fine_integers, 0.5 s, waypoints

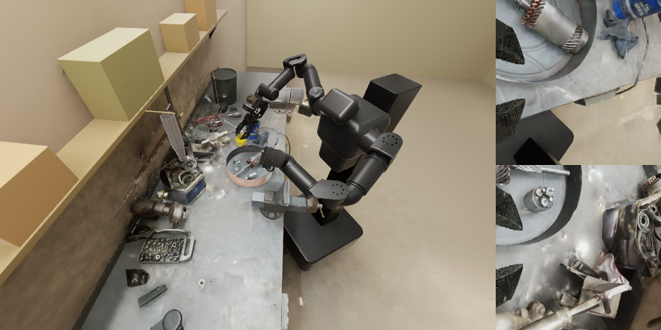R 377 -450 162, 70 9 -71, 18 -98 5, 43. L 294 -154 162, -46 -45 -77, -71 70 2, 44. Camera 793 544 1060, -30 -61 -74, -90 44 0
37732,-44954,16229,-28743,-2976,-11833,4275,29402,-15399,16161,9615,-22790,3287,4359

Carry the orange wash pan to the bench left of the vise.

40596,-44385,11654,-29239,-2518,-11262,4243,27153,-17688,10972,8033,-24550,1374,4222
